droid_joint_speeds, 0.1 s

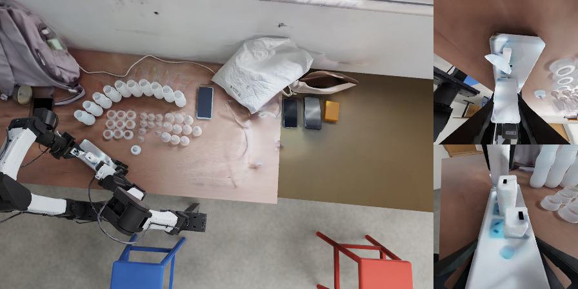R joints 63 112 28 57 3 3, 198 137 23, 45 76 -46, 86 -52 -1, 81. L joints 12 101 72 -79 16 -49, 247 235 96, -22 -33 -92, 89 -46 -5, 28. Camera 170 -366 1115, 16 2 -99, 10 -100 0

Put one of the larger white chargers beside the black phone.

[0.00, 0.00, 0.00, 0.00, 0.00, 0.00, 0.40, 0.09, -0.30, 0.31, 0.02, -0.33, 0.36, 1.00]
